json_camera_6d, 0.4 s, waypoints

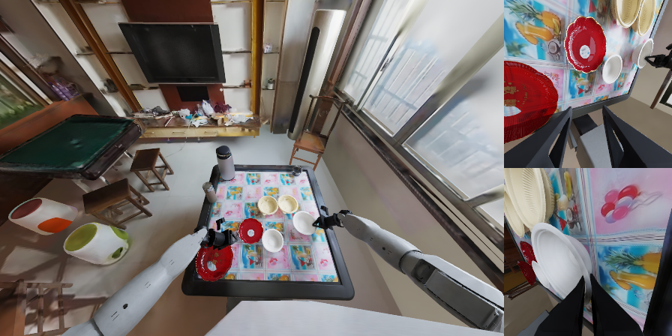R 411 374 929, -56 46 69, 81 48 34, 9. L -104 390 750, 55 47 69, 82 -47 -33, 48. Base. Camera 1010, 0 -66 -75
{"right": {"position": [0.411, 0.374, 0.929], "rotation": [0.175, -0.745, 0.644, 0.811, 0.480, 0.335], "gripper": 0.009}, "left": {"position": [-0.104, 0.390, 0.750], "rotation": [-0.172, -0.744, 0.646, 0.816, -0.475, -0.329], "gripper": 0.048}, "base": [0.000, 0.000, 0.000]}

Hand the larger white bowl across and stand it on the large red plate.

{"right": {"position": [0.397, 0.353, 0.888], "rotation": [0.169, -0.743, 0.648, 0.810, 0.479, 0.339], "gripper": 0.000}, "left": {"position": [-0.103, 0.390, 0.750], "rotation": [-0.172, -0.743, 0.647, 0.816, -0.476, -0.329], "gripper": 0.047}, "base": [0.000, 0.000, 0.000]}
